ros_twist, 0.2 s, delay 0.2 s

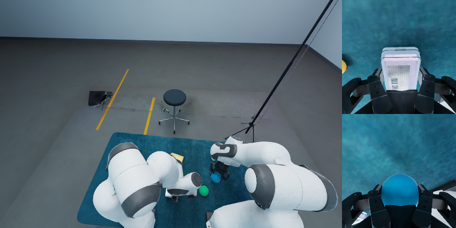R 251 -236 98, -41 22 -89, -59 -80 7, 50. L 157 54 44, 3 36 -93, -100 9 1, 54. Camera -103 57 1121, 67 3 -74, 6 -100 0

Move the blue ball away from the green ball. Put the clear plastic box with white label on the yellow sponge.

right_twist: {linear: {x: 0.002, y: 0.000, z: -0.005}, angular: {x: 0.00, y: 0.01, z: 0.01}}
right_gripper: {position: 0.010}
left_twist: {linear: {x: 0.001, y: 0.001, z: 0.015}, angular: {x: 0.00, y: 0.00, z: 0.00}}
left_gripper: {position: 0.014}
